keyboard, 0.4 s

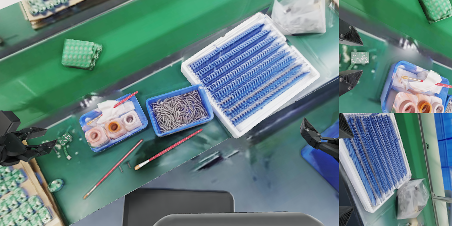R 407 632 178, -14 59 80, 99 1 16, 108. L -378 756 133, 34 86 37, 74 -1 -68, 46. Camera 854, 0 96 27, 100 0 0

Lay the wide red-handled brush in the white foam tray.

L> a34 r52 s29 x1
